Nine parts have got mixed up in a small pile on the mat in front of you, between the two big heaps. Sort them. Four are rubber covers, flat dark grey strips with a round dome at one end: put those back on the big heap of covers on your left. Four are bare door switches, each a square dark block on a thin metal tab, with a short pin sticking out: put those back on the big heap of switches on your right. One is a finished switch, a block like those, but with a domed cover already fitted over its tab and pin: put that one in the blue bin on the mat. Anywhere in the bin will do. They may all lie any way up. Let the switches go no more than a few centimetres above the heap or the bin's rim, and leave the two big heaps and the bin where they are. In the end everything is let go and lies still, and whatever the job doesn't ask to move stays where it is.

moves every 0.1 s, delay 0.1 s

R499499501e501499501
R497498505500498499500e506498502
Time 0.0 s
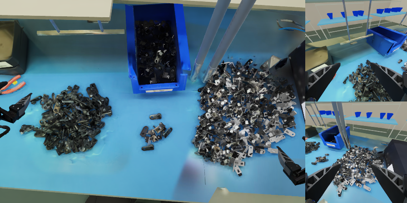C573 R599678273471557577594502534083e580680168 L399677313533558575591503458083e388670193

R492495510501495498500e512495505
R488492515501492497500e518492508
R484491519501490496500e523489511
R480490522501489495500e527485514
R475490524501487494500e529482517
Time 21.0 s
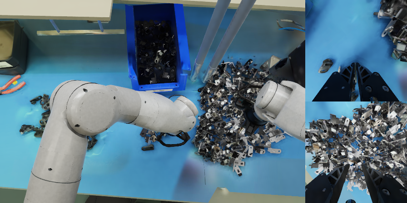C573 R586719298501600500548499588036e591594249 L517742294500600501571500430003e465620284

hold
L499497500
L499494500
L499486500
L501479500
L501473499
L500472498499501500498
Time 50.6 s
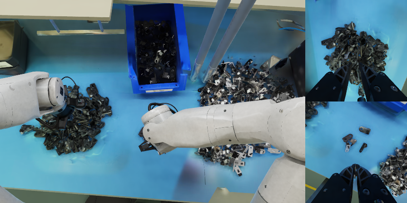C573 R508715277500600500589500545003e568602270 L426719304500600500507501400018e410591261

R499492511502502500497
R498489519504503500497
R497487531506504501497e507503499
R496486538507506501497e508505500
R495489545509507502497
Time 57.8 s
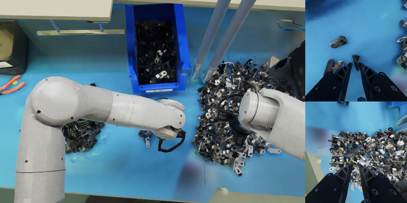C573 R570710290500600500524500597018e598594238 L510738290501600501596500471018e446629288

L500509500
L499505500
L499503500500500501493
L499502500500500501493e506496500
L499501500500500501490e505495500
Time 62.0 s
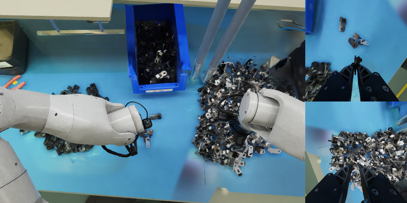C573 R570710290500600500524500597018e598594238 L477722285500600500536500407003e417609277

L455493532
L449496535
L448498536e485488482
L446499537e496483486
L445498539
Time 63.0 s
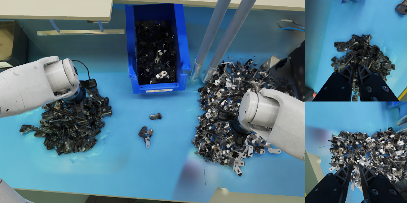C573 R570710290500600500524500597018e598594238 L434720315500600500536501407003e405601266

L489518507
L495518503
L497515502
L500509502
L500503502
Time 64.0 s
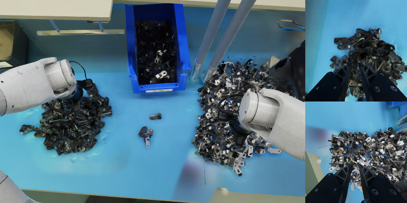C573 R570710290500600500524500597018e598594239 L429728318500600500537500407018e405606269

hold
R494500499500502500500 L499494501
R489500498500504500500 L499488500
R476500496500509500500 L500480500
R466500495500513500500 L500477498
R452500492500516501500 L500484499
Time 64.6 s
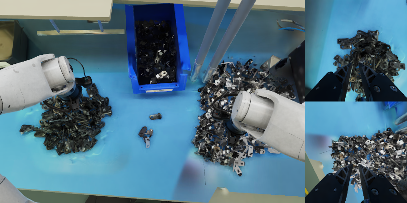C573 R566710289501600501532499595018e597595240 L429724319499600500537501407018e405604268

R444501491500520501500e482503528 L500493498
R436503489499522501507e461491537 L500498497
R433505489499525499507e442482541 L500499498
R426513487499528499506e428487544 L499500498
R422521487499531498500e419495545 L499500498
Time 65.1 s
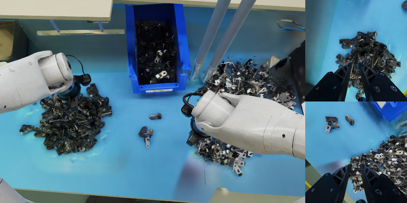C573 R540710287499600501563500578024e587594253 L429719319499600501537501407018e405602266

R423530487500531498500e419508544 L500500498
R426535487500529498500e426523540
R439534487499522499500e447533532
R452530491499517500500
R467523494499513500505
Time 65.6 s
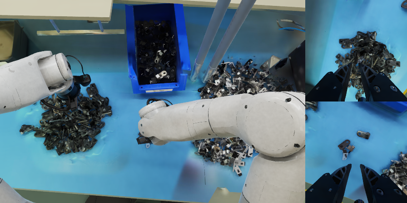C573 R504725283501600501593499537026e555601273 L429719319499600500537501407018e405602266

R475518494499509501505e504544516
R486509496499505502500
R494503497
hold
hold
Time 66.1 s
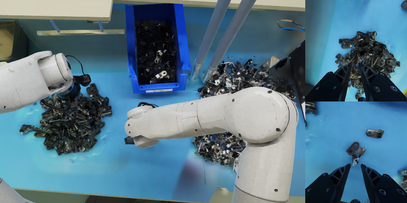C573 R496731282500600500596500527030e554615279 L429719319499600500537501407018e405601266

hold
R499500503
R498500505
R498504506
R497509505e504518504
R499514502e505522505
R499516499
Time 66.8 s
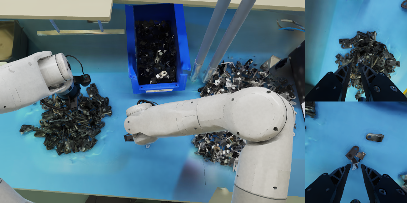C573 R495733285500600501596499527030e554618280 L429719319499600500537501407018e405601266

R499516499
R500516499
R500514499
R501512499
R500507499
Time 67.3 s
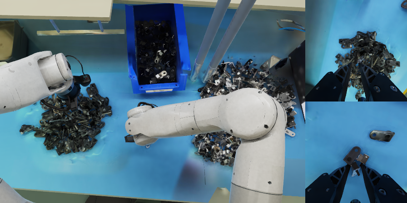C573 R495740285500600500596500526030e553624281 L429719319499600500537501407018e405601266

R500504499
R500502500500500500493
R500501500500500500493
R500500499500500500486
R500500499500499500486
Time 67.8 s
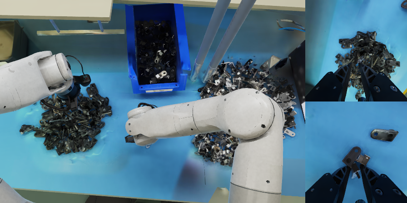C573 R495742285500600500597500526023e553625281 L429719319499600500537501407018e405601266

R500500499500499500487
R501500499500500499493
R501497499500500499493
R500493499499500500493
R500485501
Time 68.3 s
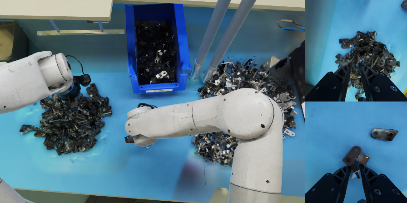C573 R495741284501600500596499526022e553625281 L429719319499600500537501407018e405601266

R500479502
R501474501501498500490
R502472501
R511473500501490500490
R520475498501482500490
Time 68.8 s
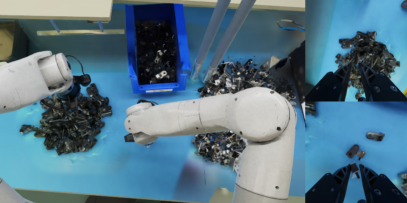C573 R495732284501600500596499528022e556618280 L429719319499600500537501407018e405601266

R530482495500475500490e530483489
R537488494500470500490e534487487
R540495492500469500490
R539498492500469500490
R533499492499475499490
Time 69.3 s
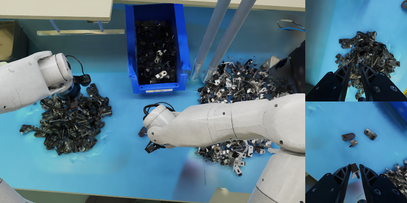C573 R512724281500600501568499573022e571611273 L429719319499600500537501407018e405601266

R526499494499480499490e518493488
R514499497500489500490e505488493
R508499500500496500490
R502499501
Re497495499
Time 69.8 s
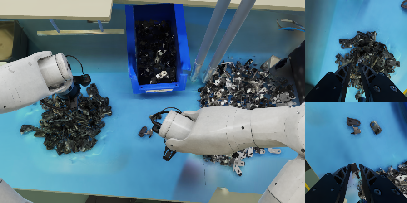C573 R521724279500600500548500588022e578609269 L429719319499600500537501407018e405601266

Re496495500
hold
hold
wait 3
R505498503
R509496506
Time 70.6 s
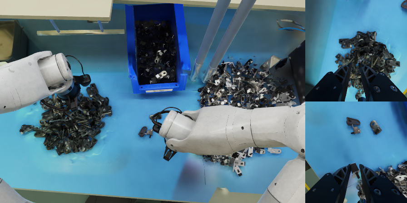C573 R521724279500600500548500588022e578608269 L429719319499600500537501407018e405601266

R520492513e508485488
R529490519e510481484
R541491529
R547493532
R552496535e514489483
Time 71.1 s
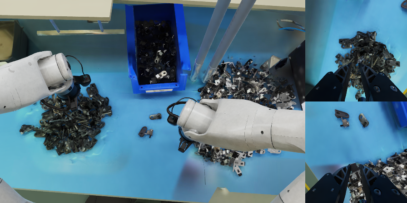C573 R535720286500600499546501589022e584602262 L429719319499600500537501407018e405601266

R555498537e505486487
R560499539
R559499538
R555499535
R551499533
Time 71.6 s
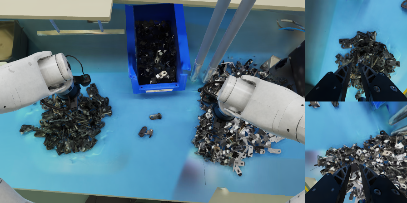C573 R562719303499600499547501588022e589600256 L429719319499600500537501407018e405601266

R542502527
R536506521
R524512513
R515517508
R506518503
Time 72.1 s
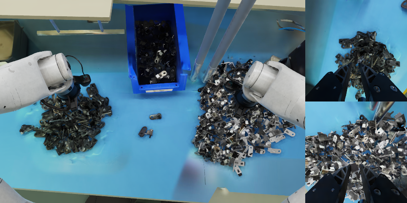C573 R579721313500600500548500588021e590603257 L429719319499600500537501407018e405601266

R503517502
R500512501
R500507500
R500502501501500500516
R500501501501500500516
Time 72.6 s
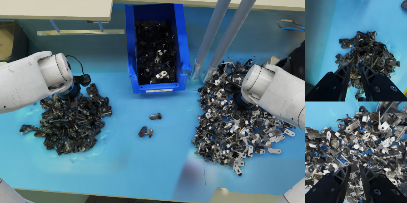C573 R581728313500600500548500588023e590607260 L429719319499600500537501407018e405601266

R500501500500500500512
hold
hold
hold
R500494501 L504500498500499500500
R500487500 L509500495500497500500
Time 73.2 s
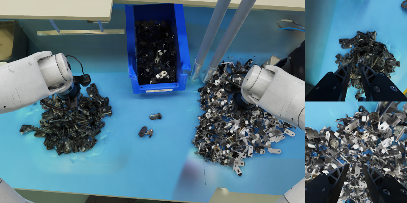C573 R581728313500600500548500588036e590607260 L429719319499600500537500407018e405602266

R500479501 L522500491501493499500
R501476500 L532500486501490499500
R501483501 L543501479500487500500
R501491500 L549501476499484500500e516497511
R501497498 L555503473499483499506e528491517
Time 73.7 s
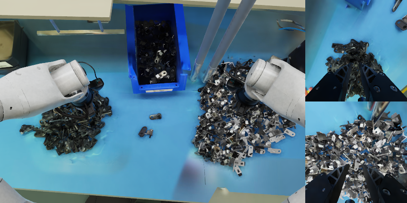C573 R580720314500600500548500588036e590602257 L444719311500600501555501417018e406603267

R502499499 L556504474500483501506
R502500499 L557509471500482501505
L557512472500482500500
L551515473500484500500
L547516476500485500500
